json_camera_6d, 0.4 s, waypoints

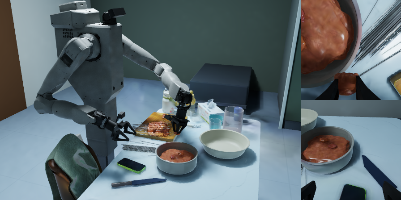R -105 194 1587, 88 43 -20, -36 30 -88, 89. L 155 191 1730, -21 96 17, -54 -26 80, 22. Camera 915, 0 -94 -34
{"right": {"position": [-0.105, 0.194, 1.587], "rotation": [0.322, -0.848, -0.422, -0.356, 0.304, -0.883], "gripper": 0.089}, "left": {"position": [0.155, 0.191, 1.730], "rotation": [-0.811, -0.076, -0.580, -0.545, -0.263, 0.796], "gripper": 0.022}}

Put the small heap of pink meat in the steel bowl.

{"right": {"position": [-0.106, 0.196, 1.588], "rotation": [0.322, -0.847, -0.424, -0.355, 0.307, -0.883], "gripper": 0.089}, "left": {"position": [0.143, 0.272, 1.644], "rotation": [-0.701, -0.070, -0.710, -0.676, -0.252, 0.692], "gripper": 0.017}}
